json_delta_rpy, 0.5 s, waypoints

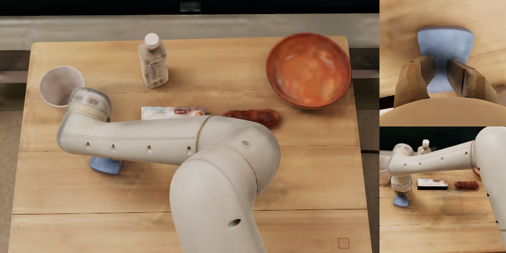R 648 174 25, 17 -5 -99, 27 96 0, 62. Camera 145 -1 1326, 39 -1 -92, -2 -100 0

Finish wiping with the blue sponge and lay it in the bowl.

{"arm": {"position": {"x": 0.5, "y": 0.2, "z": 40.6}, "rotation": {"roll": 0.2, "pitch": -0.1, "yaw": -0.1}, "grip": 0.39}}
